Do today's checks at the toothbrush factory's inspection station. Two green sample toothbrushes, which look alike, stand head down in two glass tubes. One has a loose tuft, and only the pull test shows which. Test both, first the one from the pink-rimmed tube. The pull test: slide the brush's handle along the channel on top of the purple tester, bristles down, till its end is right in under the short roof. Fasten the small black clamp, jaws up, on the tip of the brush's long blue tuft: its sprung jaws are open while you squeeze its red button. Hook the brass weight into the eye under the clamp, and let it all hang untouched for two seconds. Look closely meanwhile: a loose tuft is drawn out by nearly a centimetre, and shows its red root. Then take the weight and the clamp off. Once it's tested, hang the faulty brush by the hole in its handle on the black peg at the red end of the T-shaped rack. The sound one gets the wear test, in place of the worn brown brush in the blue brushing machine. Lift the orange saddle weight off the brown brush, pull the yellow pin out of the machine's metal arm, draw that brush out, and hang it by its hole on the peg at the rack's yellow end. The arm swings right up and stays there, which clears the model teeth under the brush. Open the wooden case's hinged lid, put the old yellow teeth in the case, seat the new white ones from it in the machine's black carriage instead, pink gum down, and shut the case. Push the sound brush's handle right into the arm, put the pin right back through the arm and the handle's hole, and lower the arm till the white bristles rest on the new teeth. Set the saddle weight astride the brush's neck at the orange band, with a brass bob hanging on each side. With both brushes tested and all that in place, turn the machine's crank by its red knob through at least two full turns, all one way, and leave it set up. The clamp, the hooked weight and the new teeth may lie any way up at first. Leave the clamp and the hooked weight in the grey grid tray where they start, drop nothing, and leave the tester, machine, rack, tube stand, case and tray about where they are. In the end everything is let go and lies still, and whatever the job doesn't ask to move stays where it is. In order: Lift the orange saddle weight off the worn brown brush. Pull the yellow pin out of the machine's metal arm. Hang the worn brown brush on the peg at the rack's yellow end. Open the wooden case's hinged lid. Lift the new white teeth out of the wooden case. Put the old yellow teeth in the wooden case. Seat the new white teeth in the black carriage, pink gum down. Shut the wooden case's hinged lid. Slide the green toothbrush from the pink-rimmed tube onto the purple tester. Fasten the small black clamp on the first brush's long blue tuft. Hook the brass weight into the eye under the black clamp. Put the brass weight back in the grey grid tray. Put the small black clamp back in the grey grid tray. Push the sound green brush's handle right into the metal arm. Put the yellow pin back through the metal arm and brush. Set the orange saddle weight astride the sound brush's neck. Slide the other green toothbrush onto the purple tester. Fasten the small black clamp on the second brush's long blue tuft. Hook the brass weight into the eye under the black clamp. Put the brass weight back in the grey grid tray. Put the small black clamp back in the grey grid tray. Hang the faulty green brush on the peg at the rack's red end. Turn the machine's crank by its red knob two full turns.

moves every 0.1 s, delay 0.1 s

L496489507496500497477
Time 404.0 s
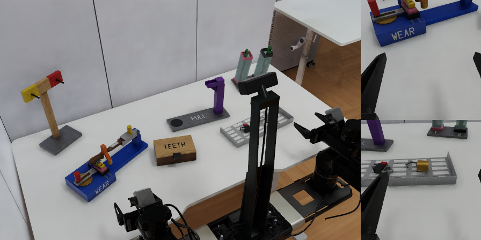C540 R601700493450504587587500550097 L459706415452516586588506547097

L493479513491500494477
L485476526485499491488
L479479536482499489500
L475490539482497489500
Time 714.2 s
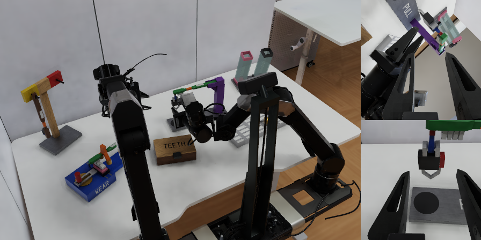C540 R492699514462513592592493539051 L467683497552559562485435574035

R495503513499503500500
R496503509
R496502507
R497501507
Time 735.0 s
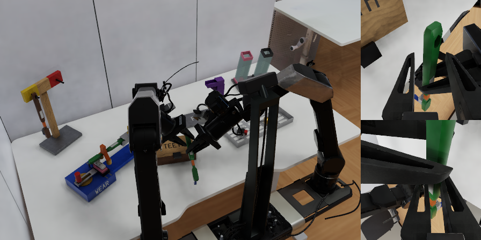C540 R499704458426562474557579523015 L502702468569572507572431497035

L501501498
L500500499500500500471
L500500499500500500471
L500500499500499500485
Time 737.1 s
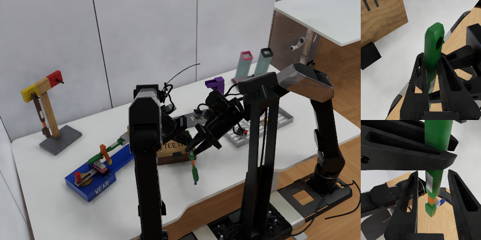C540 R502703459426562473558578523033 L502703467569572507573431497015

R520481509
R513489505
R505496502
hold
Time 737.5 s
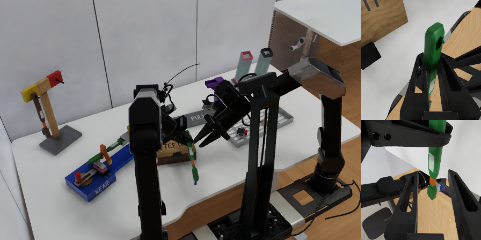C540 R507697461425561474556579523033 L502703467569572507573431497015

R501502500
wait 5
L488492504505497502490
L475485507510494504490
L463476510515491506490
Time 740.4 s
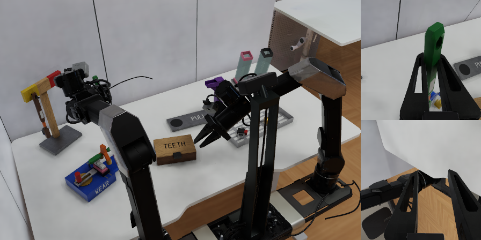C540 R507698461426561473557579523033 L430661489508530595597476499015

L470509520509493503490
L472513522508494503490
L472516525509494504490
L474518525508495503490
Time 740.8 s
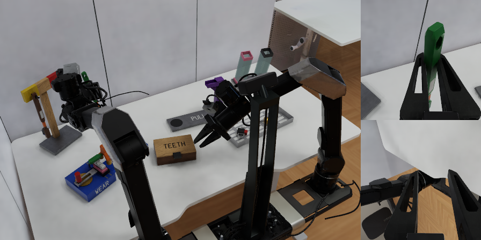C540 R507698461426561473557579523033 L417662498497513599598483506015

L481518518504497501490
L485516516503497500490
L487512515504497501490
L490510514503498501490
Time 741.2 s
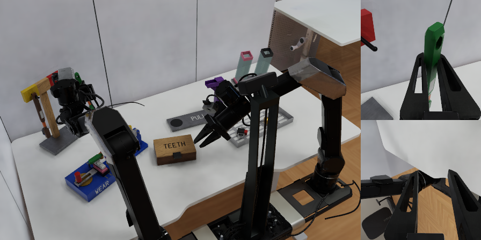C540 R507698461426561473557579523033 L411665505492506599599486509015

L491511512502498500490
L492509510502499501490
L493506508502499501490
L494504507502499501490
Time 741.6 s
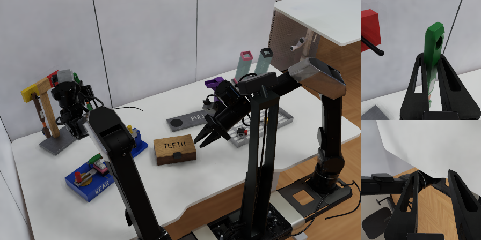C540 R507698461426561473557579523033 L408669508490503599598486511015

L496503505
L495501501501499500490
L494500499
L493499497501498500490
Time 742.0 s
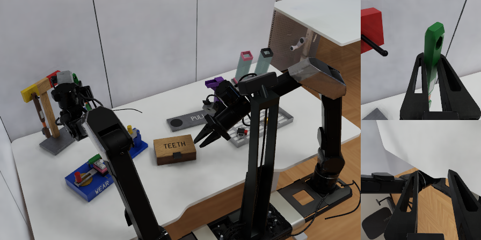C540 R507698461426561473557579523033 L407670509489502599598486511015

L495500498
L496500499
L497500500
L497501500
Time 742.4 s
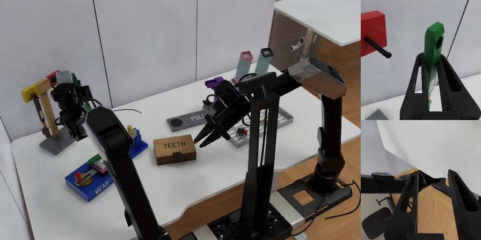C540 R507698461426561473557579523033 L406669509488501599598486512015

L497501499
L497501499
L498501500
hold
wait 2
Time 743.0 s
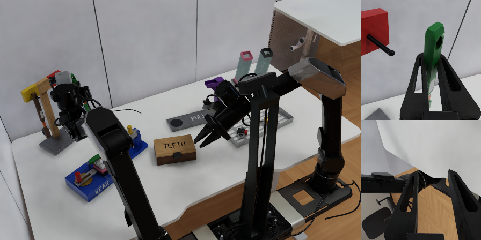C540 R507698461426561473557579523033 L406670509488502599598486512015

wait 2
L496505497
L491510494
L486516491
L486518492
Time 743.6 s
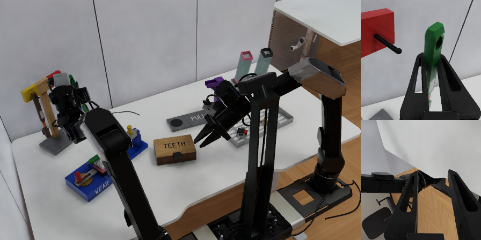C540 R507698461426561473557579523033 L404671507488500599598487512015

L491513495
L497507498
L500503499
L497501502
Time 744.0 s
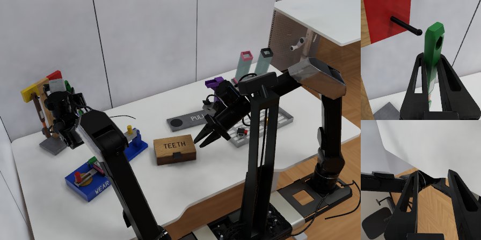C540 R507698461426561473557579523033 L401674506487501599598487513015

L494500504
L495501503
L495501503
L495501504
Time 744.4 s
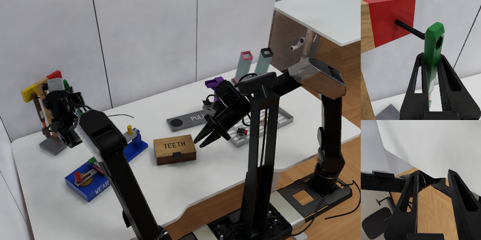C540 R507698461426561473557579523033 L399674507487501599598486513015

L495501503
L494502503
L493502504
L494502504
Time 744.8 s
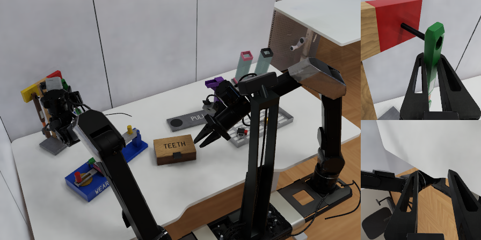C540 R507698461426561473557579523033 L397674508487501599598487513015

L497502502
hold
hold
hold
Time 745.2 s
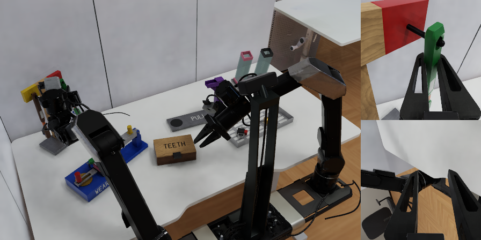C540 R507698461426561473557579523033 L396674509487501599598486513015

hold
L498501502498498499490
L496502504497496498490
L496501505496495498490
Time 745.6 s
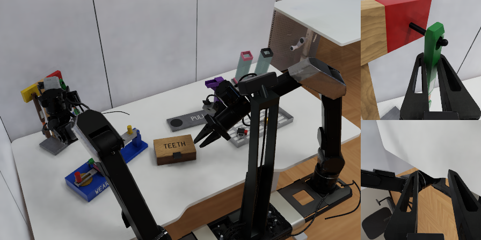C540 R507698461426561473557579523033 L395675509485504599598485516015

L496502505497495498490
L499500503
L500501502
L500501501500500500518
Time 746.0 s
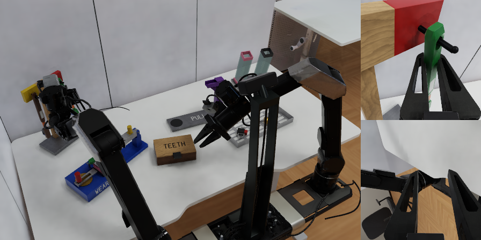C540 R507698461426561473557579523033 L393675510481506598597483520015

L501501501500500500518
L501501501499500500513
hold
hold
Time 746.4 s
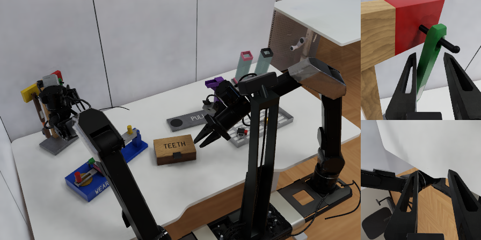C540 R507698461426561473557579523033 L393675510480507598596483520032

hold
hold
hold
hold
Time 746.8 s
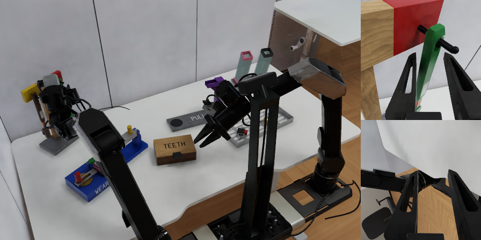C540 R507698461426561473557579523033 L393675510480507598596483520032

hold
hold
hold
hold
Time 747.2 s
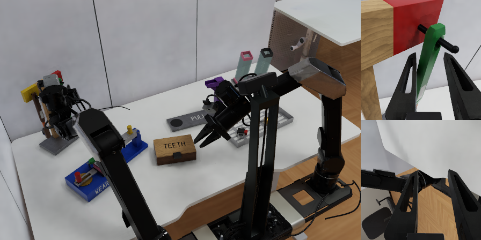C540 R507698461426561473557579523033 L393676510480507598596483520032

hold
hold
hold
hold
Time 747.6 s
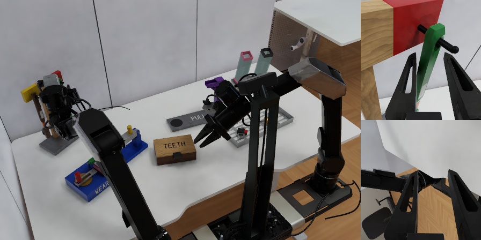C540 R507698461426561473557579523033 L394675510480507598596483520032

hold
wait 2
L500500500500500500509
L500500500500500500509
L500500500500500500505
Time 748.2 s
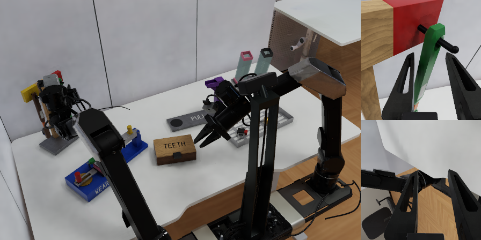C540 R507698461426561473557579523033 L394675510480507598596483520038

hold
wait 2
L502499485
L505499470
L504498469
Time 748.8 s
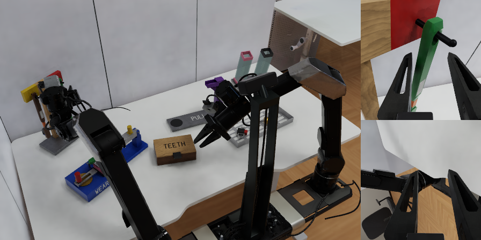C540 R507698461426561473557579523033 L395677508481508598596483520041

L505498468498498501500
L509504466496499501500
L511508463495499500500
L506503474497499500500
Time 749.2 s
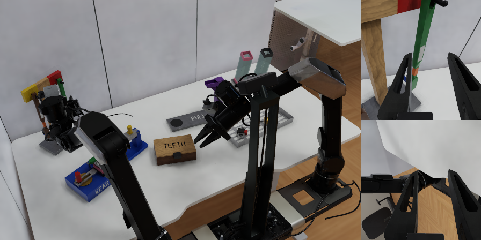C540 R507698461426561473557579523033 L398680495480513597596484522041

L507503475496499501500
L510509470494499501500
L511513463492498499500
L507506475496498499500
